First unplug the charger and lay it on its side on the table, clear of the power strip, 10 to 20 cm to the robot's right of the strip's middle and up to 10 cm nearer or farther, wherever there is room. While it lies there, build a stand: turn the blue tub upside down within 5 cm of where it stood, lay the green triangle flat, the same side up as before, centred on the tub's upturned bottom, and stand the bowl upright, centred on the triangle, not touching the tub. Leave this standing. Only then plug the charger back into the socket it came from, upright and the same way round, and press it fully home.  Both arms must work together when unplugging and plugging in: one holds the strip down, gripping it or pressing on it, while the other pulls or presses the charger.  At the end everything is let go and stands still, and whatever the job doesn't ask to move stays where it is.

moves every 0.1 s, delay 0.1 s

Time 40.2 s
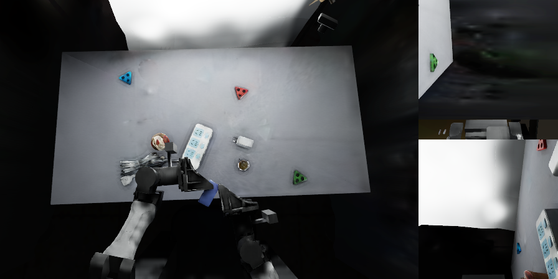C581 R507685245481502598501600498074 L502684244600500509500400500055

R503493497
R502496498
hold
hold
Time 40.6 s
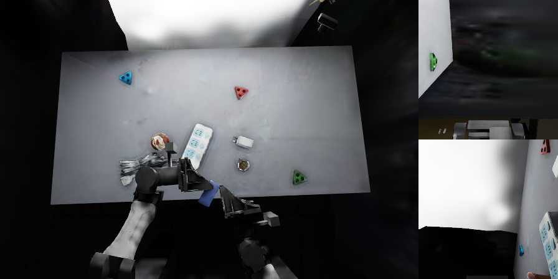C581 R508684244482500598501600500074 L502684244600500509500400500055

hold
hold
R492500496500498500500
R486500493500496500500
R487500494500497500500
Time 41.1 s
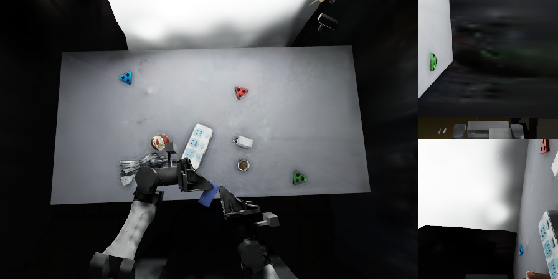C581 R506684243480500598501600500074 L502684244600500509500400500055

R489500495500497500500
R490500495500497500500
R489500495500497500500
R492500497
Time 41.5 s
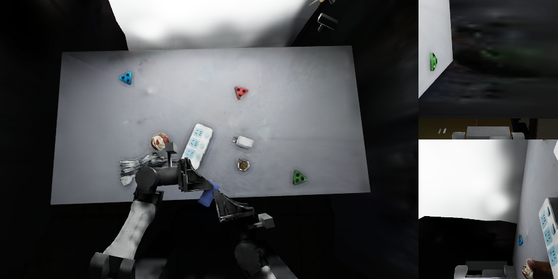C581 R502684241476500597501600500074 L502684244600500509500400500055

R494500497
R494500497500498500500
R493500497
R492500497500498500500
